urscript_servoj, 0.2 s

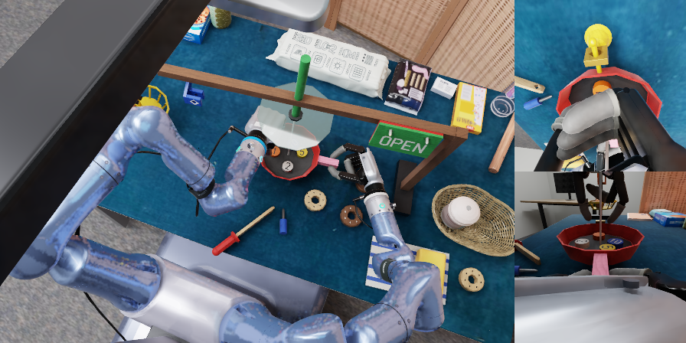R joints 38 -100 9 -44 -97 52 81, 465 -168 67, -12 98 -16, 99 12 0, 17, tips -22 87 131, -28 123 131, -29 83 76, -47 87 73, -63 88 64. L joints -102 -103 -18 -84 -29 80 53, 443 -9 103, -6 -35 -94, 100 -4 -5, 36, tips 32 81 134, 38 136 133, 36 85 76, 53 87 71, 70 91 66. Camera 21 -129 1083, 32 13 -94, 36 -93 0
servoj([0.6598, -1.7409, 0.1497, -0.7656, -1.6996, 0.9006, 1.4093]) # right
rq_move(211) # right
set_thumb([-0.022, 0.087, 0.131]) # right
set_index([-0.028, 0.123, 0.131]) # right
set_middle([-0.029, 0.083, 0.076]) # right
set_ring([-0.047, 0.087, 0.073]) # right
set_little([-0.063, 0.088, 0.064]) # right
servoj([-1.7831, -1.7955, -0.3128, -1.4593, -0.4983, 1.3926, 0.9213]) # left
rq_move(160) # left
set_thumb([0.032, 0.081, 0.134]) # left
set_index([0.038, 0.136, 0.133]) # left
set_middle([0.036, 0.085, 0.076]) # left
set_ring([0.053, 0.087, 0.071]) # left
set_little([0.070, 0.091, 0.066]) # left

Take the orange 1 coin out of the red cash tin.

rq_move(255) # right
set_index([-0.028, 0.122, 0.131]) # right
servoj([-1.7820, -1.8355, -0.3033, -1.4121, -0.4861, 1.3781, 0.9176]) # left
rq_move(141) # left
set_index([0.038, 0.135, 0.132]) # left
